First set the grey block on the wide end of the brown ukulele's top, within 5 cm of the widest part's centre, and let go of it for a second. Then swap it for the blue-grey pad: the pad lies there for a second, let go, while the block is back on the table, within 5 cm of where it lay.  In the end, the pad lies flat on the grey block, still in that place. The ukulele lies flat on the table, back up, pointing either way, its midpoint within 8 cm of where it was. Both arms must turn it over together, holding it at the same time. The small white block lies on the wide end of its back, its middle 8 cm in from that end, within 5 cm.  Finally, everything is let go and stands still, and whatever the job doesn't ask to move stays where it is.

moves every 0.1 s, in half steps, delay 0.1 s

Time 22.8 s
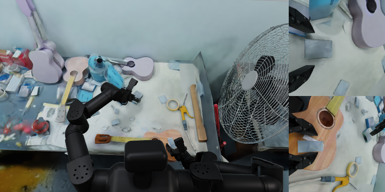C561 R548796324475574563592497540033e632702259 L485802412526587542585500447093e420719328

R502502496498500500489
R502502496500500500491
R502502498500500500491
R502502498500500500491
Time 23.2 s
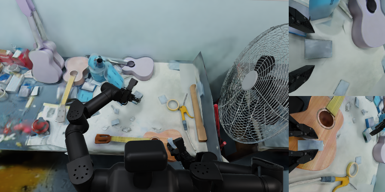C561 R548796324475574563592497540033e632702258 L485802412526587542585500447093e419719328

R500492500 L496498492502502500473
R498484504 L493496482504506502473
R489468520 L484494463510514504478
R480454535 L478494449514520505491
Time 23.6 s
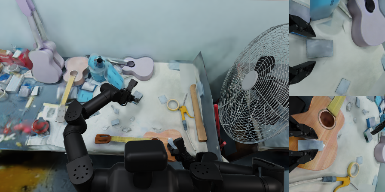C561 R548794324476576561592498540033e631703260 L483800408528585545581505441067e412719325

R468462555504498502490 L473494435516522505500
R459476564504496502490 L475494431516524507500
R457482574506496502490 L477494431516524507500
R455486574506496502490 L477492431516524505500
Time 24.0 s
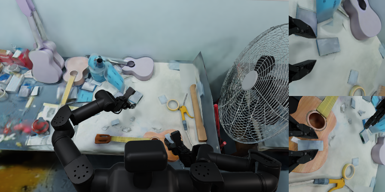C561 R542791333474576560591499541033e630706268 L479798397531581550571515431066e400718317

R455488574506496500490 L475492429516524505500
R457488572506496500490 L475492429514524507500e443500441
R457486572 L477492429514524507500e447498440
R457488570 L477492429516524505500
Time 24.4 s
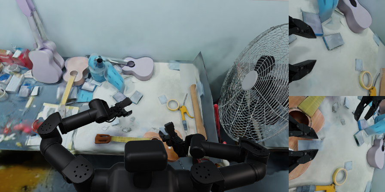C561 R534791345473575560590498543033e626712282 L474795384536576554558527423066e388716306

R455488570504498502490 L477492429516524505500
R457488570e468526551 L475496427514524507500
R457488572504496502490e466526549 L477494429514524507500
R455492568 L475494427514524507500
